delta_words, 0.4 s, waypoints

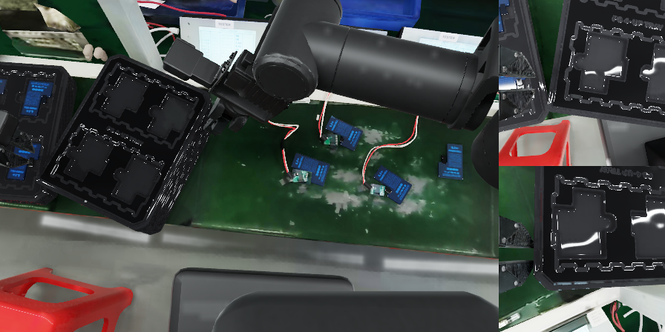R -65 742 272, -33 94 10, 42 4 91, 16. L -397 695 190, 17 98 -7, -28 -2 -96, 16. Camera 844, 0 97 23, 100 0 0

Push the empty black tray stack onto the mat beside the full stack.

R right 0 tipaway 0 close 1 L right 16 down 43 near 11 tipaway 2 cw 9 tipleft 1 open 1
